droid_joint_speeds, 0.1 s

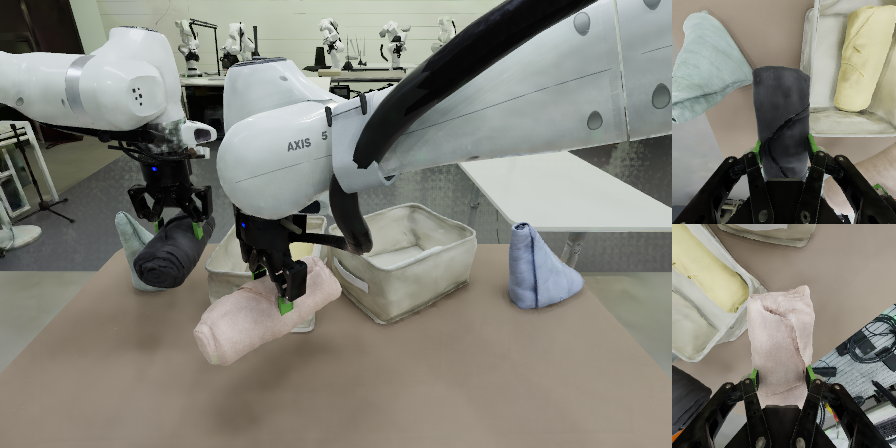R joints 30 8 26 -104 -5 115 106, 358 87 175, 4 3 -100, -74 -67 -5, 68. L joints 3 -5 -15 -116 -1 111 -11, 512 287 198, 1 1 -100, -2 -100 -1, 66. Camera -101 -14 556, 88 1 -48, 0 -100 0

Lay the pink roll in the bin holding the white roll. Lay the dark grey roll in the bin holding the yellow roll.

[-0.14, -0.14, -0.11, -0.03, 0.07, -0.02, -0.20, 0.68, -0.07, 0.19, -0.07, 0.29, 0.14, -0.14, -0.11, 0.70]
